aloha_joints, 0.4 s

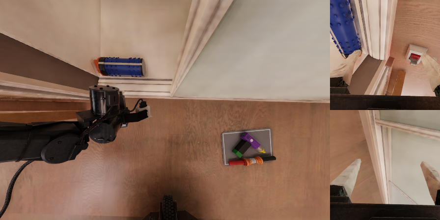R joints -67 158 -120 -66 57 -57, 308 -839 211, 67 -10 -74, 73 -11 68, 100. L joints -35 94 -57 -27 43 80, 362 173 204, 32 12 -94, -95 1 -33, 99. Camera 357 7 605, -3 0 -100, -1 -100 0
[-0.618, 1.645, -0.992, -0.470, 0.754, 1.391, 0.98, -1.163, 2.754, -2.090, -1.160, 0.998, -0.992, 1.00]

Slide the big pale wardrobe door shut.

[-0.660, 1.628, -0.927, -0.462, 0.789, 1.356, 1.00, -1.163, 2.754, -2.090, -1.160, 0.998, -0.992, 1.00]
